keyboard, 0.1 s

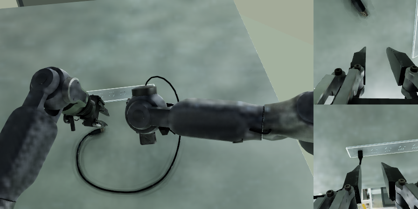R -51 784 582, -9 74 67, -99 0 -14, 31. L -160 805 521, 25 92 30, 13 -34 93, 30. Camera 898, 0 81 58, 100 0 0

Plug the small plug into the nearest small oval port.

esc
